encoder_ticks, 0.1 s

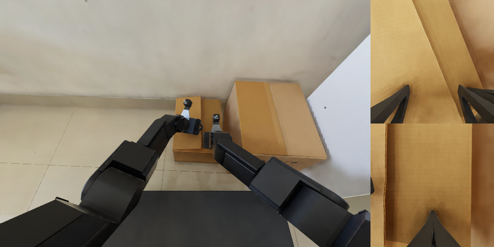R joints -18 9 50 -62 -38 -37 38, 531 -101 170, 41 -1 -91, -1 -100 0, 0. L joints 25 3 -21 40 25 -18 -36, 588 -18 198, 33 -55 -77, -41 -82 41, 68. Torso joints 280. Base. Camera 219 26 863, 50 0 -87, 0 -100 0
1841,2147,2619,1346,1613,1622,2483,0,2330,2085,1805,2504,2337,1847,1634,68,280,0,0,2048

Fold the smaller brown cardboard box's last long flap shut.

1841,2146,2620,1346,1611,1624,2487,0,2346,2085,1756,2472,2373,1849,1663,70,280,0,0,2048
